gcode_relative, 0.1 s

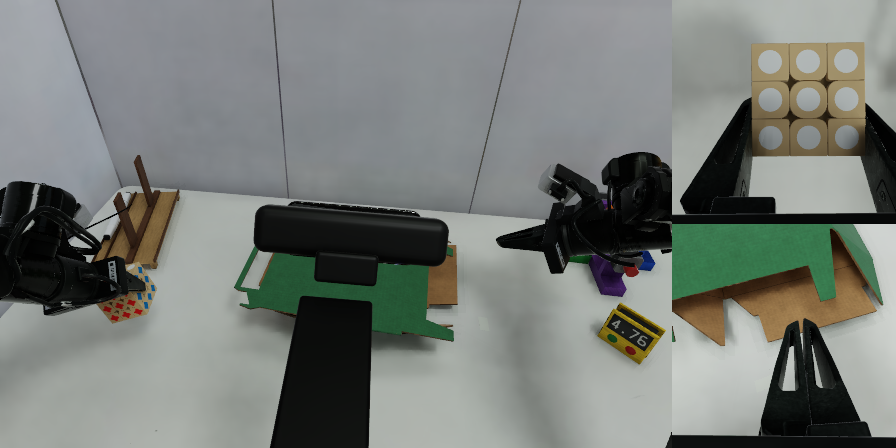R 378 -229 152, 32 81 -49, 93 -36 0, 0. L 231 324 120, 60 -8 -80, 23 -94 27, 55. Camera -154 -37 593, 77 10 -63, 13 -99 0

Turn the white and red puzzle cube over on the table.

T2 G91 G1 X-3.2 Y-9.0 Z3.7 A-1.7 B0.5 C-1.0 S49.0
